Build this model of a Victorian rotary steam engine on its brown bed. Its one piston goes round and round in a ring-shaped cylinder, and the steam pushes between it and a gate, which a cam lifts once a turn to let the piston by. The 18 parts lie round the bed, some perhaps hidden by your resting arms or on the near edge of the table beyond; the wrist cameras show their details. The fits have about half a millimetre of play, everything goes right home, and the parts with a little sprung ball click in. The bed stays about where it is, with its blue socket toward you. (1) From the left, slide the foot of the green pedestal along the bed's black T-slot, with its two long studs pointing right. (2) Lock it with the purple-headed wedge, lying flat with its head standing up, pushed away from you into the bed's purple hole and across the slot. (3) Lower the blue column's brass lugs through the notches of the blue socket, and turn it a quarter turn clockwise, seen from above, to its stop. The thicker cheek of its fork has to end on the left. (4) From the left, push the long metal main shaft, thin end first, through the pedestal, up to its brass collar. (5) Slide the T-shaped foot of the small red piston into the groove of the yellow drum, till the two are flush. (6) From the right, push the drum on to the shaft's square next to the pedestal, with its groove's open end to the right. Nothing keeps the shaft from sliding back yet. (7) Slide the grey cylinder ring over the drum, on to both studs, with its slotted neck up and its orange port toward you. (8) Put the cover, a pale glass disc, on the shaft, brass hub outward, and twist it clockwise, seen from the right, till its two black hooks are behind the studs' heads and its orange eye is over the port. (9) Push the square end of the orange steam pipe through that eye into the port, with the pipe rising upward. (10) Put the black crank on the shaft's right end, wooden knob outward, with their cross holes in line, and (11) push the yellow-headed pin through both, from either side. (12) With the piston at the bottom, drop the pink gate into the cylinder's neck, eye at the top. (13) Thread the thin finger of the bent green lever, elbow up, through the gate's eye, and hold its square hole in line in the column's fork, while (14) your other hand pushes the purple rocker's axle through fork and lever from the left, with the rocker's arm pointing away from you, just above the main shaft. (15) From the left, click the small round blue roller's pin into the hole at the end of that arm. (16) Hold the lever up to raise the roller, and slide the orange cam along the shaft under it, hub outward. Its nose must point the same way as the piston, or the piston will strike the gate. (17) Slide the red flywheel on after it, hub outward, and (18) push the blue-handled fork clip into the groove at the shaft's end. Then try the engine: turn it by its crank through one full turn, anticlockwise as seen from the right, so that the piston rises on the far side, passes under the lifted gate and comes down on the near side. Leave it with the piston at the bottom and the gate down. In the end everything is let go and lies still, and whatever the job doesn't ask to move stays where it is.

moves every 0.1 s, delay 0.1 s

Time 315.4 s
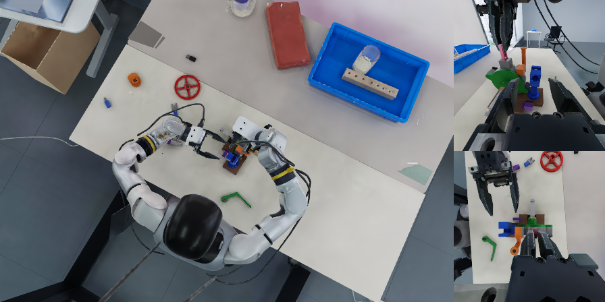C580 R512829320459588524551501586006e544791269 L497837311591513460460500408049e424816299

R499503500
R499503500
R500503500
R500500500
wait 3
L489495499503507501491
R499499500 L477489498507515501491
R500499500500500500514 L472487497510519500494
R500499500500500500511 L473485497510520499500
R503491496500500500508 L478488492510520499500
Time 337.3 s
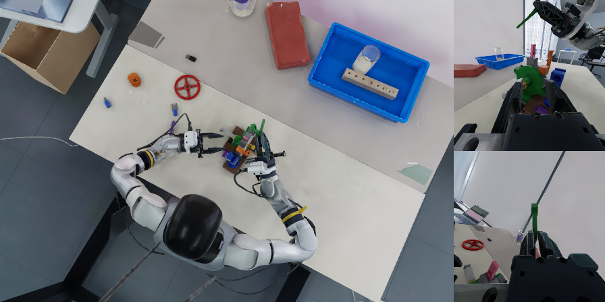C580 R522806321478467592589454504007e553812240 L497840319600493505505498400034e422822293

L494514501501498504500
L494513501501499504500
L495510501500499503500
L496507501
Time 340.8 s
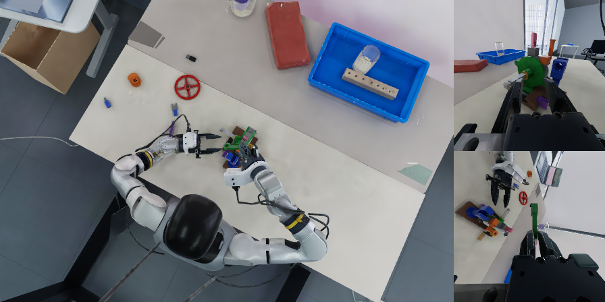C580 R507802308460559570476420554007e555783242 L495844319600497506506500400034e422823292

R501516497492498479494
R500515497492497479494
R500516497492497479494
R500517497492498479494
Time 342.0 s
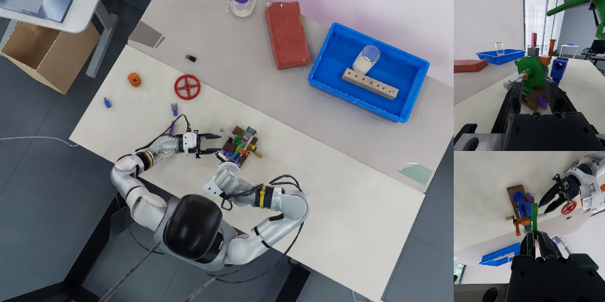C580 R500822301507589545421478557007e540775267 L495844319600497506506500400034e422823292

R504519502497501486494e477489514
R504512502498502490494
R506512503497502493494
R505509506498502494494
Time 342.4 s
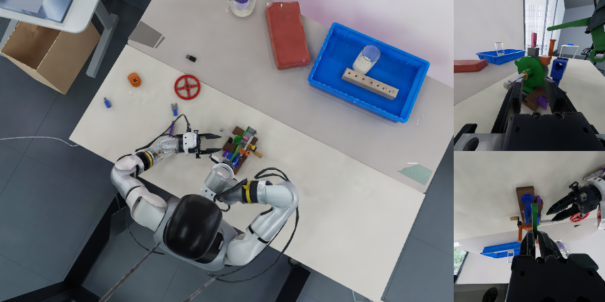C580 R500828300518589541418490556007e534773272 L495844319600497506506500400034e422823292

R505508507499501494494
R504507508500501494494e488495504
R505506508500501494494e488494504
R505507507499501494494
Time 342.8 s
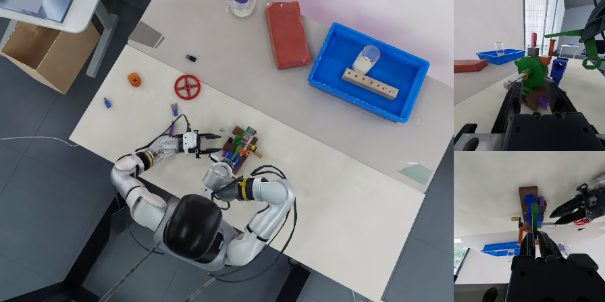C580 R501830302523589541416497554007e531773274 L495844319600497506506500400034e422823292

R505508505499501495494
R504504505500501496494
R504501505501502498494
R503499506502502499494
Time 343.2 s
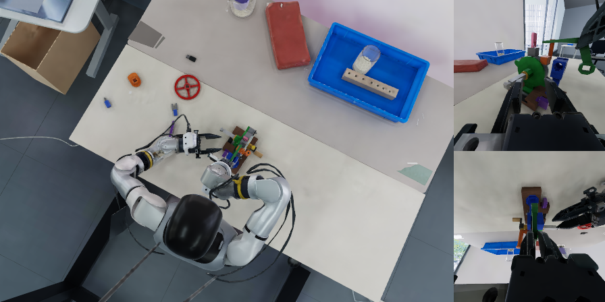C580 R501833302526589538416501554007e529772275 L495844319600497506506500400034e422823292

R503498505
R503498505
R503498505
R502498505
R501499503
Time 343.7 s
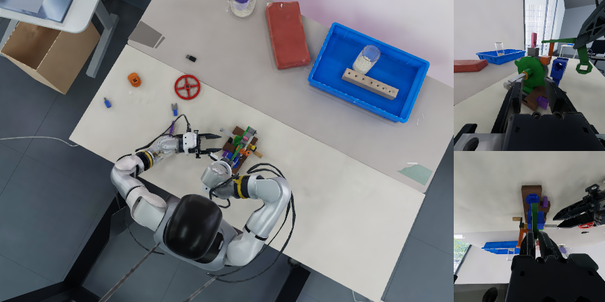C580 R502833303527588539416501555007e529772275 L495844319600497506506500400034e422823292

hold
hold
hold
hold
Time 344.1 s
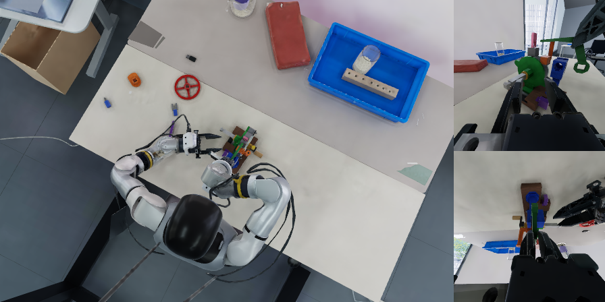C580 R502832303527588539417501555007e529772274 L495844319600497506506500400034e422823292

R501500502498498501494
R503500504496497503494
R504501506495496504494
R503502504494495505494
R501502502495496504494
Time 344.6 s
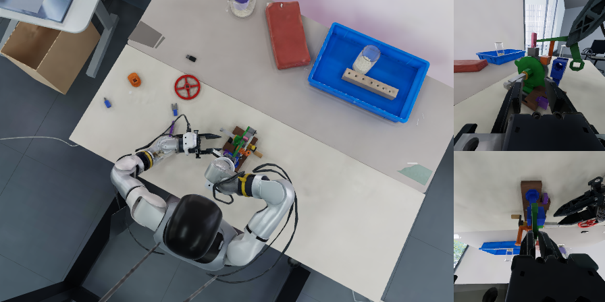C580 R503832305523590537414500552007e531772273 L495844319600497506506500400034e422823292

R500501500497498503494
R498502498
R498502498
R499501498
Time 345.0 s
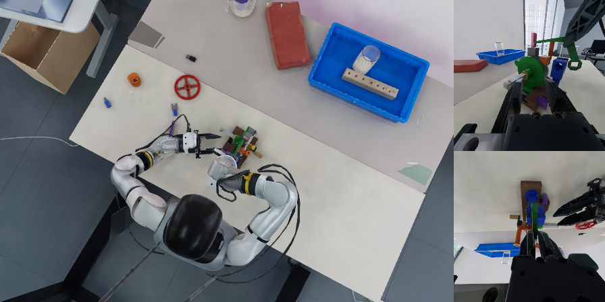C580 R504832306521591536413500550007e533773272 L495844319600497506506500400034e422823292

R499501498
R499501498
hold
hold
hold
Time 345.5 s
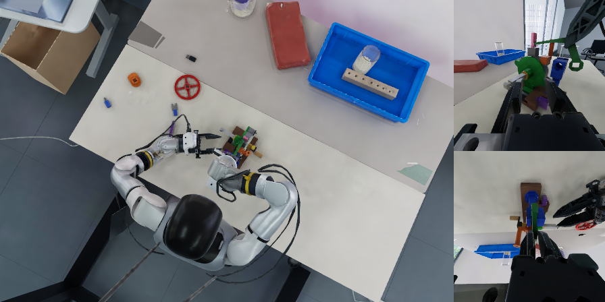C580 R503833305520591535414499550007e533773272 L495844319600497506506500400034e422823292

hold
R501500502
R502501504
R503501506
R505501507
R505501506
R506500507
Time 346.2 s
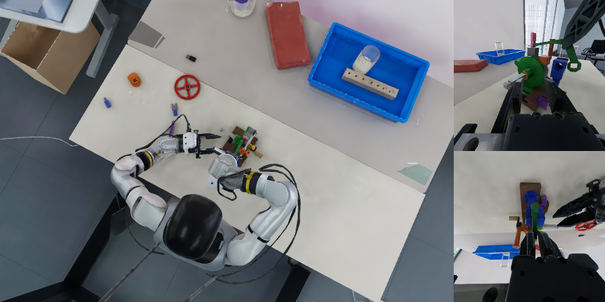C580 R504833306519592534413499550007e533773272 L495844319600497506506500400034e422823292

R505500506
R500500500500500500494
hold
R500500499
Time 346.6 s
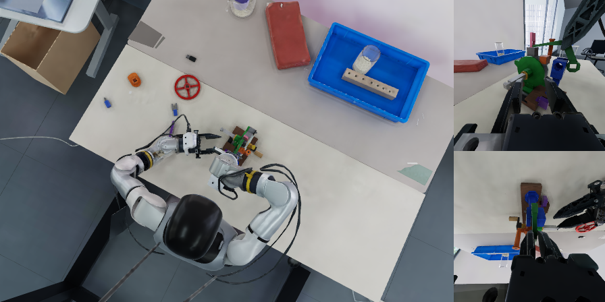C580 R504834306519592534413500549007e534774272 L495844319600497506506500400034e422823292

hold
hold
hold
hold
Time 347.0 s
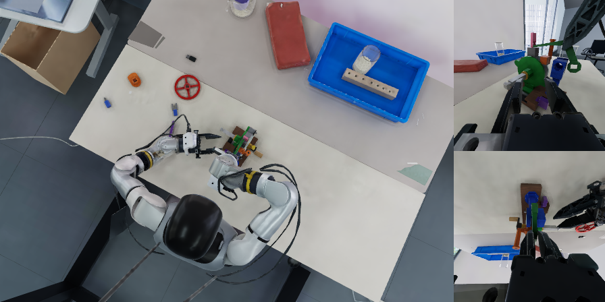C580 R504834306519592534413500549007e533774272 L495844319600497506506500400034e422823292

R501498500500503499494
R502496500501505499494
R501497500501504500494
R501497500
R500498500
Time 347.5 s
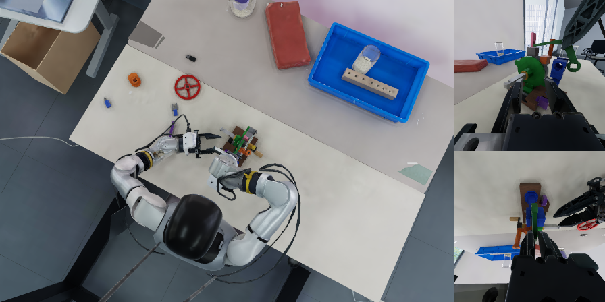C580 R504833306519592534415499552007e533774272 L495844319600497506506500400034e422823292

R500498501
R500498501
R500498501
hold
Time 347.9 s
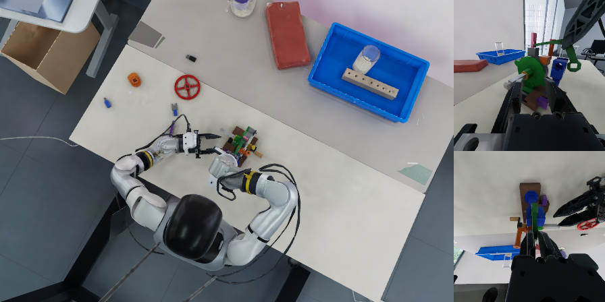C580 R504833306519592534415499552007e533773272 L495844319600497506506500400034e422823292

hold
hold
hold
R501500499
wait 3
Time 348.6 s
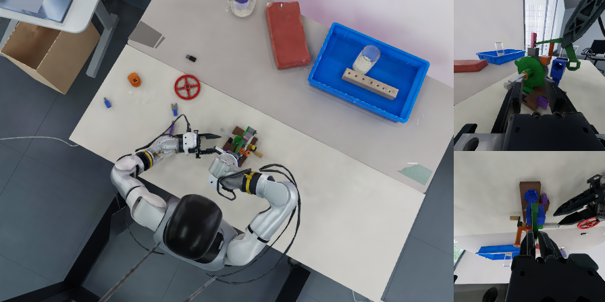C580 R504833306520592534415498553007e533773272 L495844319600497506506500400034e422823292

R501500501
R502500502
R503500504
R504500505
R504500505
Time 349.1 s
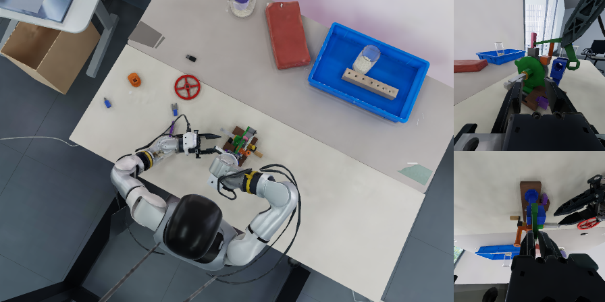C580 R504833306520592534415499552007e534773272 L495844319600497506506500400034e422823292

R504501505
R503501504
R502501502
R502501501
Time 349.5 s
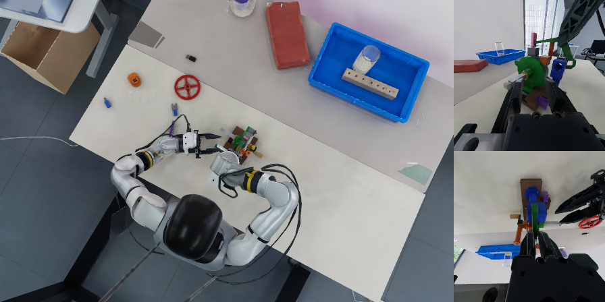C580 R505832308520592534415499552007e534773272 L495844319600497506506500400034e422823292

R502501501
R502501501
R501501501
hold
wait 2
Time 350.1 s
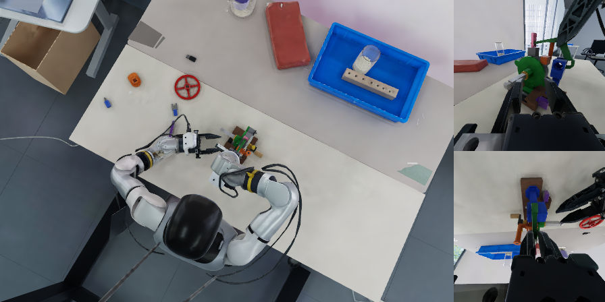C580 R506833308520592534415499553007e534773272 L495844319600497506506500400034e422823292

hold
R501501501
R501502502
R502502503501500500494
R502502504
R502501504
R502501504
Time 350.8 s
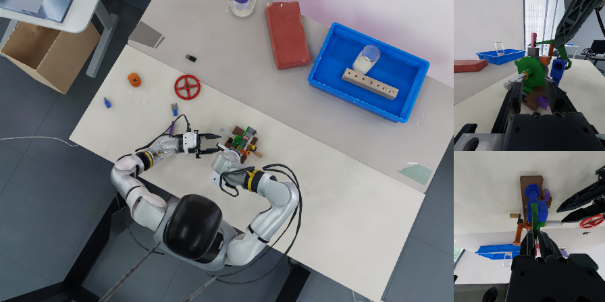C580 R506833309520592534415499553007e534774272 L495844319600497506506500400034e422823292

R502501504501500500494
R502502504
R501501503
hold
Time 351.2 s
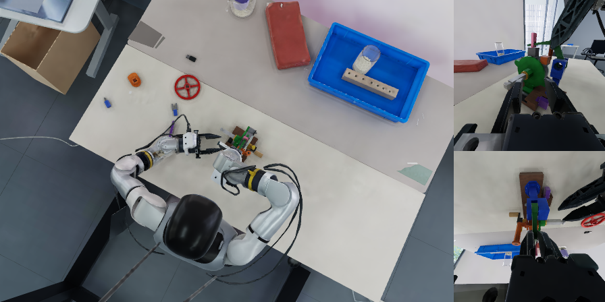C580 R507834310520591535415498553007e534774272 L495844319600497506506500400034e422823292

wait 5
R500499500
hold
hold
hold
hold
R500498500
R500497500
R500497500
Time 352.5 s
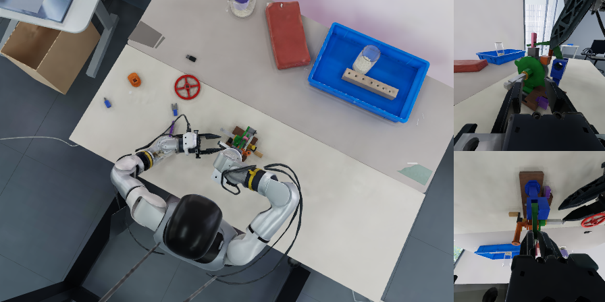C580 R507834310520591535415498553007e534774272 L495844319600497506506500400034e422823292

hold
hold
hold
R499500500 L497500497507502503506
R499501500 L493500494515504507506
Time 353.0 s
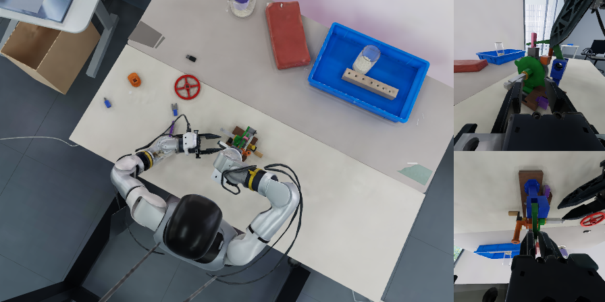C580 R507833311520591536415498552007e534774272 L495844319600497506506500400036e421822292

L491500490521506509500
L492498489522507509500
L492497489522508508500
L492497490522508509500
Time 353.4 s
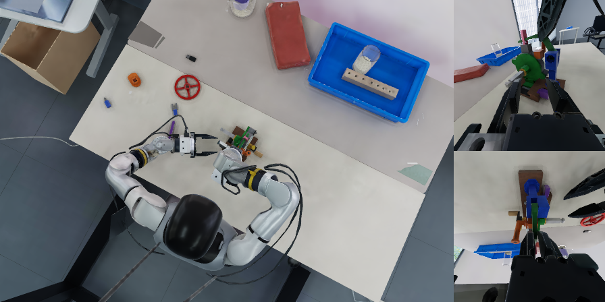C580 R507833311520591536415498553007e534774272 L491844317600509500498525403040e418817293

L492498490521508509500
L492497490522507509500
L492497492522507507500
L492498493523508507500
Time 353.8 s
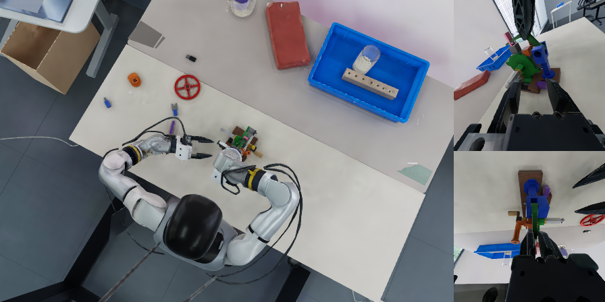C580 R507833311520591536415498553007e534774272 L487844313598522495485547413040e414812293

L492499494523508506500
L491498495523508505500
L490498496523508504500
L489499496523508504500
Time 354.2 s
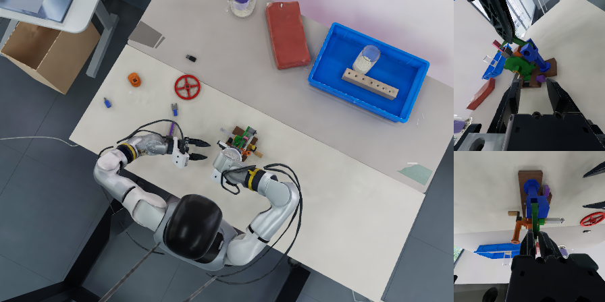C580 R507833311520591536415498553007e534774272 L484844311595530493474564428040e412808292

L488499497523508504500
L489499498523508503500
L488499499523508502500
L487499500523509501500
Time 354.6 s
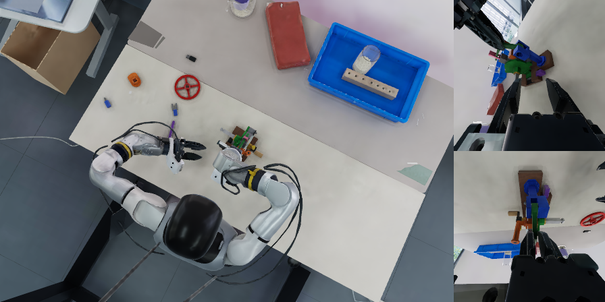C580 R507833311520591536415498553007e534774272 L480844310593537493464581453040e410804291

L486498503523509500500
L486498504523509499500
L484499508524508499500
L483499510524508498500
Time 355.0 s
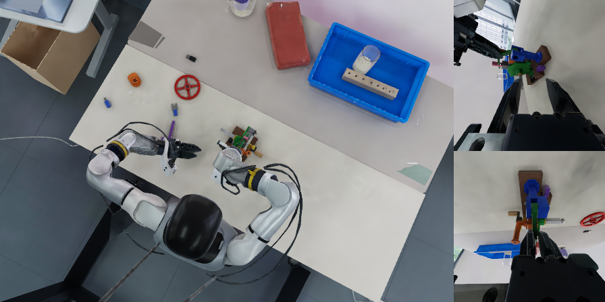C580 R507833311520591536415498553007e534774272 L475843310592538492461590481040e409802290

L483499512523508498500
L483500513523509498500
L483501514523509498500
L482502515523509498500
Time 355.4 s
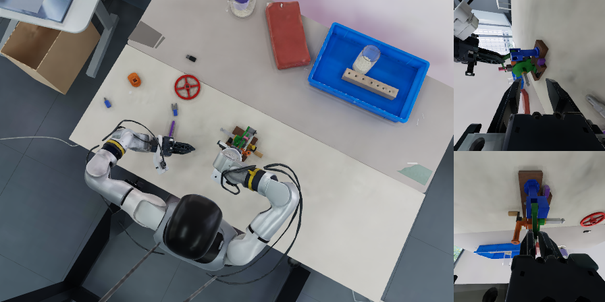C580 R507833311520591536415498553007e534774272 L470843312593537491464593510040e408801289

L482503514522510498500
L482503513522511499500
L482505512522511500500
L482505513522512501500
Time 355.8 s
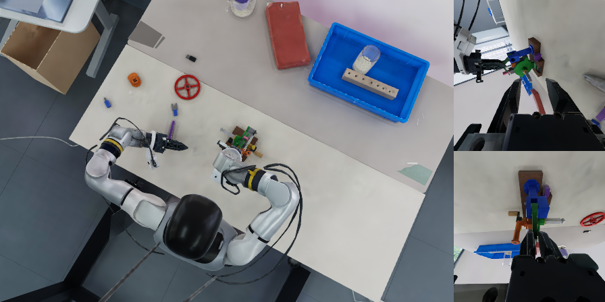C580 R507833311520591536415498553007e534774272 L465844315592537488469588536040e408801290

L482507512522512502500
L482509511521513503500
L482510509521513503500
L481511509521513504500
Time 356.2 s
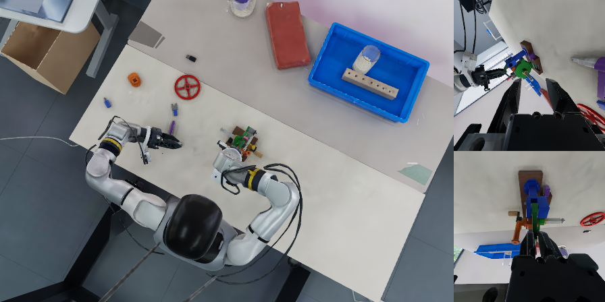C580 R507833311520591536415498553007e534774272 L459847318589542483476576561040e409802290

L481511509521514505500
L481512508520514506500
L481512508520514506500e503496505
L481512508520513506500e503493505
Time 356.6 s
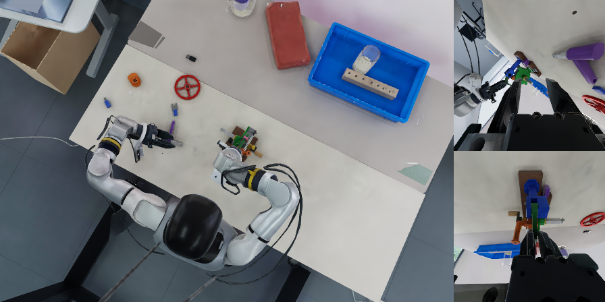C580 R507833311520591536415498553007e534774272 L454850320584550480485558580040e410802291

L481512507520513506500
L481513504518513505500
L482510505519514505500
L482509506520514505500
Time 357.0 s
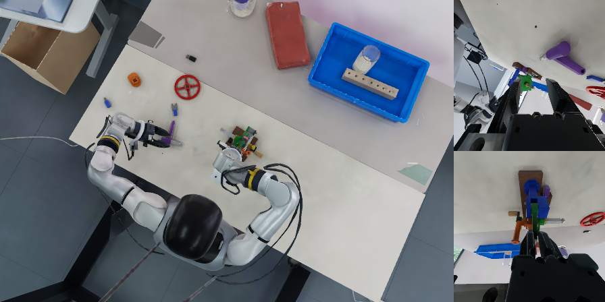C580 R507833311520591536415498553007e534774272 L450854322578558479497537593040e411801293

L486507503513509504500
L486507503512507504500
L487506504512507504500
L487505506513508504500
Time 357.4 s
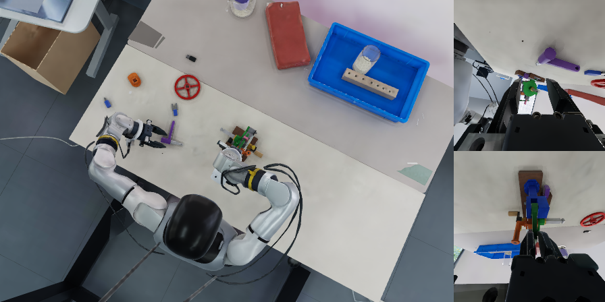C580 R507833311520591536415498553007e534774272 L447856323575563479508522597040e412800294

L487506505513507504500
L487506505513507504500
L488506505513508504500
L489505504509506503500
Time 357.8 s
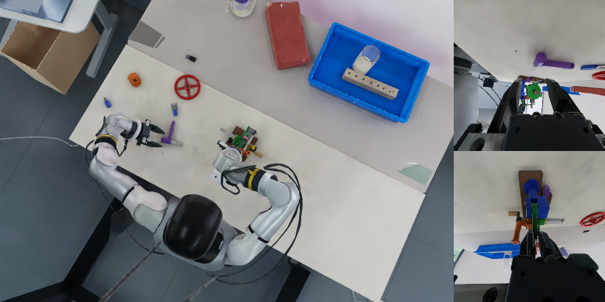C580 R507833311520591536415498553007e534774272 L444857324571568482517508598040e413799295

L492504502505503502500
L494501503502500502500
L495501502
L495501502
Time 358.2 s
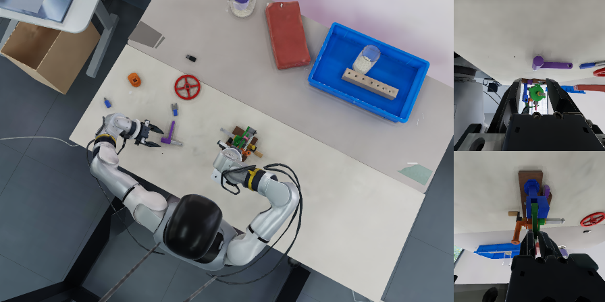C580 R507833311520591536415498553007e534774272 L443858324570569482520505598040e413800296

L495500503
L496500503
L497500502
hold
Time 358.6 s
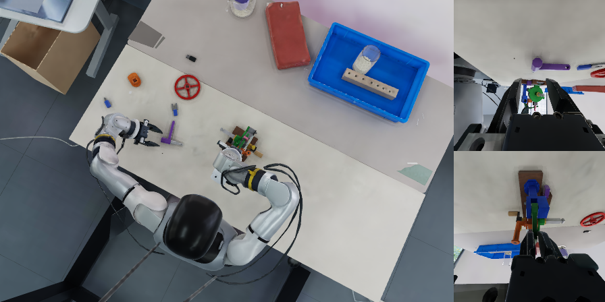C580 R507833311520591536415498553007e534774272 L442858324569570483519505598040e413800296

hold
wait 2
L503506502502502502500
L505511503502503504500
L505515502502504505500
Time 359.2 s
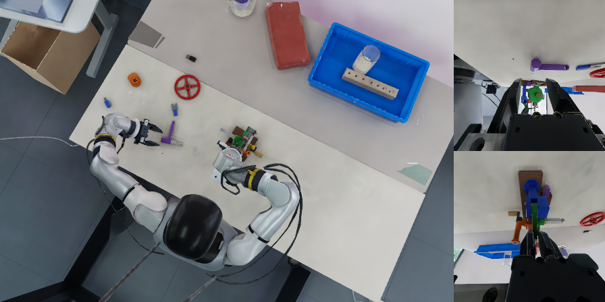C580 R507833311520591536415498553007e534774272 L444859325568571483521503598040e414800296

L501512500501502504500
L500510499
L501509499
L503509499
